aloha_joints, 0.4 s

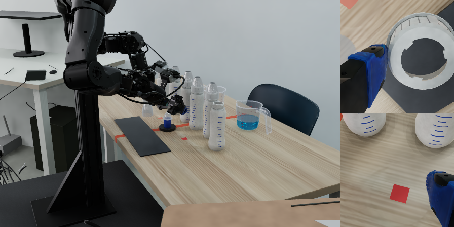R joints -19 30 -27 104 23 -17 -14, 260 -111 112, 80 21 -56, 24 -97 -2, 56. L joints -18 -28 48 104 -30 4 79, 232 62 109, 19 -17 -97, -71 -70 -2, 38. Camera -270 -1127 508, 42 84 -34, 90 -45 0
[-0.308, -0.496, 0.844, 1.823, -0.520, 0.068, 1.373, 0.41, -0.338, 0.526, -0.472, 1.808, 0.396, -0.301, -0.238, 0.60]

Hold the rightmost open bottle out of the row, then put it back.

[-0.436, -0.189, 1.046, 1.652, -0.409, 0.243, 1.415, 0.22, -0.363, 0.597, -0.307, 1.171, 0.479, 0.124, 0.742, 0.61]
